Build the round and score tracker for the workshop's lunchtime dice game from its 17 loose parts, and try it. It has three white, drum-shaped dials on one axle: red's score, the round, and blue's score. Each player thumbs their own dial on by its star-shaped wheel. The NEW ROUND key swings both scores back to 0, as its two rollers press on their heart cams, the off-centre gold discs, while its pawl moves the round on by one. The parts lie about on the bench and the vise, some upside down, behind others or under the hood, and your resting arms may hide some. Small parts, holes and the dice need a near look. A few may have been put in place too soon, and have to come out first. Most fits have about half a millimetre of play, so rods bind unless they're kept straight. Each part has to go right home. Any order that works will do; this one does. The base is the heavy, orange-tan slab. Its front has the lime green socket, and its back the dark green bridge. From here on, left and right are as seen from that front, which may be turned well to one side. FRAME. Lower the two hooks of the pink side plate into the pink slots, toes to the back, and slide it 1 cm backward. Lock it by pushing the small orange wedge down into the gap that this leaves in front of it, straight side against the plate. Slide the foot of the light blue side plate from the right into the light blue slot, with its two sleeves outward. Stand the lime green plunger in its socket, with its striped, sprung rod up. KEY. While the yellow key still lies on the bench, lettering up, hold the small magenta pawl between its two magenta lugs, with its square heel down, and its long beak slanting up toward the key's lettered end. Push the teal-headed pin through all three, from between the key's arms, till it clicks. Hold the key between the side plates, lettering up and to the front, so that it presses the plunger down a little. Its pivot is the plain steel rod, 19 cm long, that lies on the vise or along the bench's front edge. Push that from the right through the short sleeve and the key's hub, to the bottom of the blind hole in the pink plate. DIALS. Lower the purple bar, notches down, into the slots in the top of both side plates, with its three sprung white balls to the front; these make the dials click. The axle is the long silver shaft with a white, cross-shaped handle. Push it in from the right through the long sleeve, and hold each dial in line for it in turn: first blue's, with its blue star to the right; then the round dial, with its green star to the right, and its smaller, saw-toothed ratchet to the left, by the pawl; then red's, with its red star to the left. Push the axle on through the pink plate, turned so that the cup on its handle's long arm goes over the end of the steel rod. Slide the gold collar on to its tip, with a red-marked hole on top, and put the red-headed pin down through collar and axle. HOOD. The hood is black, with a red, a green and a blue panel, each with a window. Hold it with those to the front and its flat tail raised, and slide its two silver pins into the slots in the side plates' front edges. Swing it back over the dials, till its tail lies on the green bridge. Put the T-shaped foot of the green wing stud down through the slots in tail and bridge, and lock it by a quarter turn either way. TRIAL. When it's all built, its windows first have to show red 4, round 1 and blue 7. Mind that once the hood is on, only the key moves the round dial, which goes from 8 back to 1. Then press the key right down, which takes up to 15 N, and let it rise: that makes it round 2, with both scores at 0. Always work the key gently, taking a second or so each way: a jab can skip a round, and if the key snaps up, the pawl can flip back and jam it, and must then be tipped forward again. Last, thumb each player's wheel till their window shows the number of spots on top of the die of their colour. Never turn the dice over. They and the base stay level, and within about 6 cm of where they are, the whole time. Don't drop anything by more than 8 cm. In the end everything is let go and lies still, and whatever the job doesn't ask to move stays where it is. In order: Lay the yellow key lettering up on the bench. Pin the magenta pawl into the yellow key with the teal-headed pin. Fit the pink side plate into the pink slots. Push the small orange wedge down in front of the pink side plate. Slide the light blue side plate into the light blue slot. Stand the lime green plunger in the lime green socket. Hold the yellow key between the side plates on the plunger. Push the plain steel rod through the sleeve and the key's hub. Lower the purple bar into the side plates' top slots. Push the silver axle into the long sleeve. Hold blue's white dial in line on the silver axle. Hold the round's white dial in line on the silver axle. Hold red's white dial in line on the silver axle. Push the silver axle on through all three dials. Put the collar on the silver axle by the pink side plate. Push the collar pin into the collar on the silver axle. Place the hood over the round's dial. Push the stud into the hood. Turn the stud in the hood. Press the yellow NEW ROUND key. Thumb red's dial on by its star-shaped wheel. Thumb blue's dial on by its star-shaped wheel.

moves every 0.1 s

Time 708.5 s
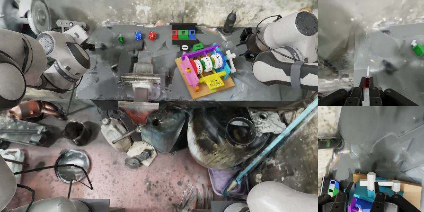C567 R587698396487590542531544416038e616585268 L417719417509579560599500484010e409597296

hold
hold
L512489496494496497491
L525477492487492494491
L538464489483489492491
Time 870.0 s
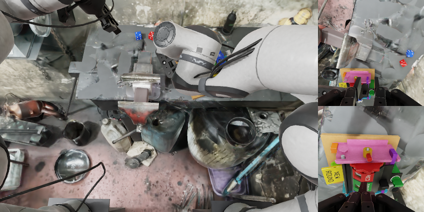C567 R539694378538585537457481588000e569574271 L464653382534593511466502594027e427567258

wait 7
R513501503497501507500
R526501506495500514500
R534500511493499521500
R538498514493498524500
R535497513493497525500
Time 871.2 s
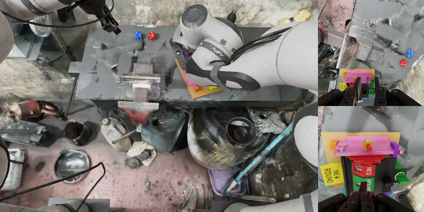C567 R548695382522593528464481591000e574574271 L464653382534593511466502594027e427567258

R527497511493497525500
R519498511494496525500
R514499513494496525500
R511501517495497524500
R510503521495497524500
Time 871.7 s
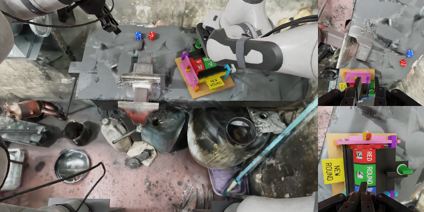C567 R557694385493598518469481593000e585575271 L464653382534593511466502594027e427567258

R510505522495497523500
R510505521494497522500
R509505520494497521500
R508504520495498521500
R508503520495498520500
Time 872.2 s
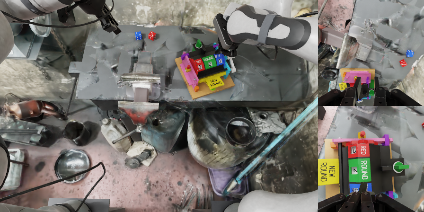C567 R562696389470595510474482595000e596582277 L464653382534593511466502594027e427567258

R508503519496498520500
R509503519496498519500
R509503518497498518500
R510503517498498514500
R509502515500499511500
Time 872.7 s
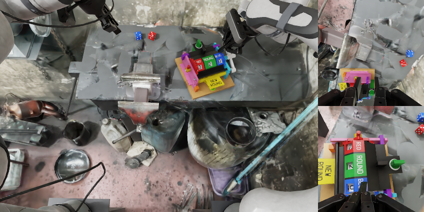C567 R565698393453588504477484596000e605591282 L464653382534593511466502594027e427567258

R508501514501499508500
R507500512501499506500
R508499510501498505500
R509499509501498505500
R509500508501499504500
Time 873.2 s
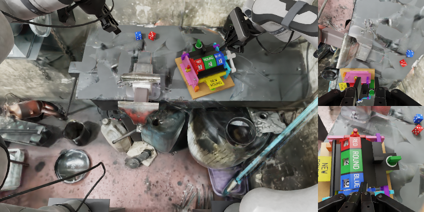C567 R567699396449586503478484596000e608595284 L464653382534593511466502594027e427567258

R508500507501499504500
R507499505502499503500
R506499504502499502500
R505498504502499502500
R505498504502499502500
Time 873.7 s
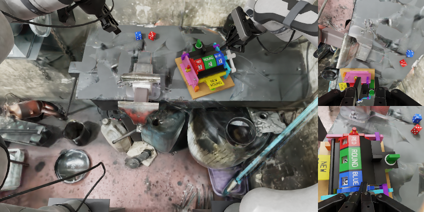C567 R568699397448585503478483596000e609596285 L464653382534593511466502594027e427567258

R504498503
R503499502
hold
hold
R498500500
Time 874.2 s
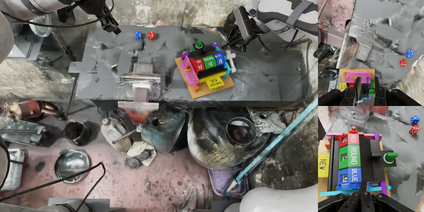C567 R569699398446584504478481596000e610597285 L464653382534593511466502594027e427567258

R498499499
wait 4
R501504499
R501507499
R501510499
R501513500
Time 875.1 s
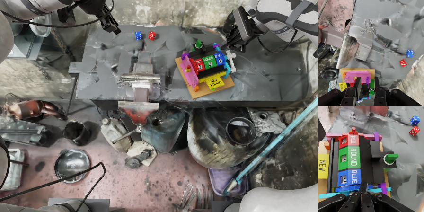C567 R569699397446584503478482596000e610597285 L464653382534593511466502594027e427567258

R501515500
R502516501
R503517501
R504519501
R504516502502500498500
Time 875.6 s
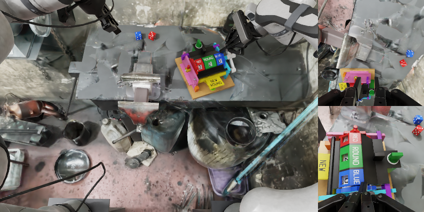C567 R568703396444583502478483596000e611599286 L464653382534593511466502594027e427567258

R504512503502500497500
R504511500502500497500
R505510498502500497500
R506510495502500497500
R507510492502500497500
R508510488502500497500
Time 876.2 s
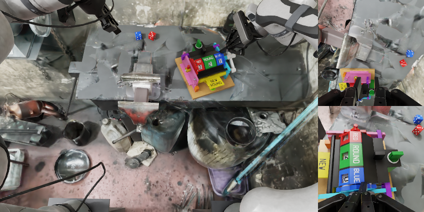C567 R569703396444583503478482596000e612599286 L464653382534593511466502594027e427567258

R508509484501500497500
R507509481501500497500
R506509480501500497500
R506511479501500497500
R505512480502501497500
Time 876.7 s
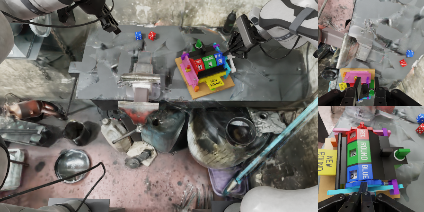C567 R572704393444583502477482596000e613598284 L464653382534593511466502594027e427567258

R504513481502501497500
R502513481501501497500
R501513483501500497500
R500513485502500497500
R499513488502500497500
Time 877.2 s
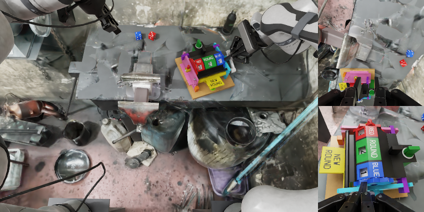C567 R574707388445583502477483596000e614596281 L464653382534593511466502594027e427567258

R499513489502501498500
R500507488502501498500
R500501486502501498500
R499492489502501498500
R500484491502501497500
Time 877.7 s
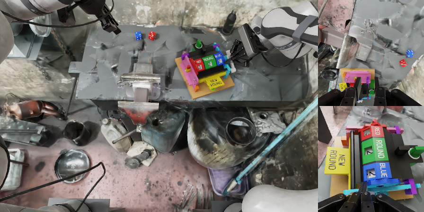C567 R573707385444583502477483596000e615595280 L464653382534593511466502594027e427567258

R502473493503501497500
R503465493502501496500
R503472492501500496500
R503482490500500496500
R502493490500500497500
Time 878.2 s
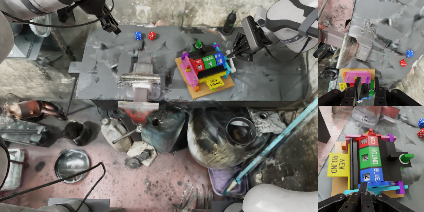C567 R573698386445583504477481595000e613590276 L464653382534593511466502594027e427567258

R502499490
R502501491
R503501492
R502499494
R502498497
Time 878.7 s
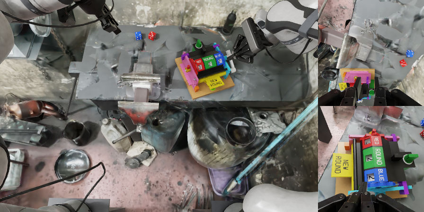C567 R574698384445584503477482596000e613589275 L464653382534593511466502594027e427567258

R501498499
hold
R500500502
R500502503
R500502503
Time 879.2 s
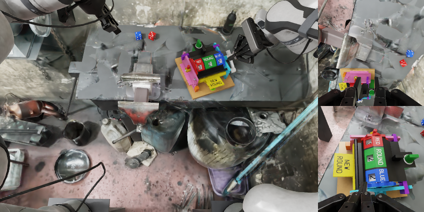C567 R574698383447585503477482596000e612587274 L464653382534593511466502594027e427567258

R500502503
R500501502
R500501502
R499501502
R499501502
R499501502
R499501502
R499501502
R499501502
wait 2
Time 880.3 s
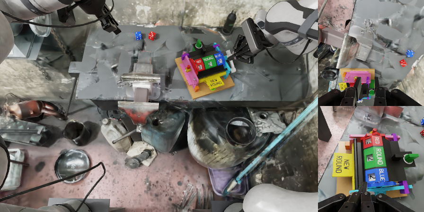C567 R574698383447584504477481596000e612588275 L464653382534593511466502594027e427567258

hold
hold
hold
hold
hold
hold
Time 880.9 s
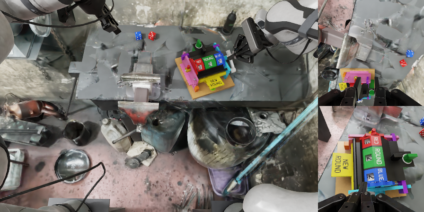C567 R574698384446584504477481596000e612588275 L464653382534593511466502594027e427567258

hold
hold
R507489490499500495540
R514478481499500491540
R521466472499500486540
R526459462498500482540
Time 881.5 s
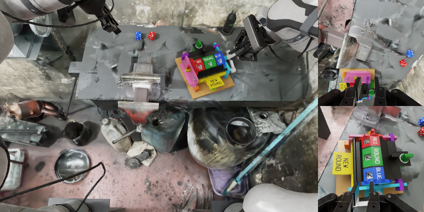C567 R576693384450586506476480595027e609584272 L464653382534593511466502594027e427567258

R528456453496501479540
R529458449495502478540
R530460447495502477539
R531462447495503477529
R525474456495503482520
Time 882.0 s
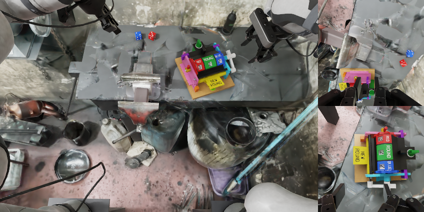C567 R583677374468595505471486595075e596572260 L464653382534593511466502594027e427567258

R519486465496503488510
R512497474496504492500
R509503479496504496500
R507504483496504497500
R507503485497504498500
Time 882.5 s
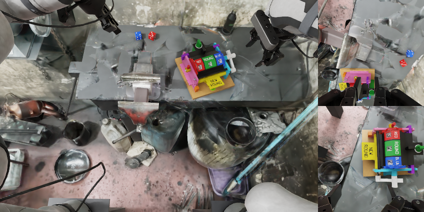C567 R586675369475597503471489595080e589568255 L464653382534593511466502594027e427567258

R506500488497503498500
R503498491498502498500
R500497495
R499498498
hold
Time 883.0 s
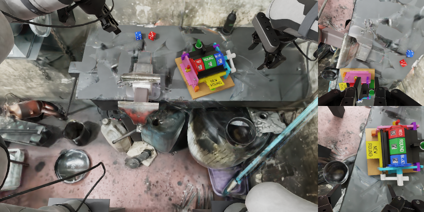C567 R587674366477597502473492596080e588567254 L464653382534593511466502594027e427567258

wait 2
R500501502
R500501502
R499501502
R499501502
R499501502
R499501502
R499501502
R499501502
R499500502
R499500502
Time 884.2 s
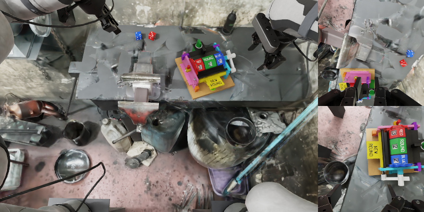C567 R587675365477597501474492596080e588567254 L464653382534593511466502594027e427567258

R500499503
R500499503
R500498503
R500499502
hold
hold
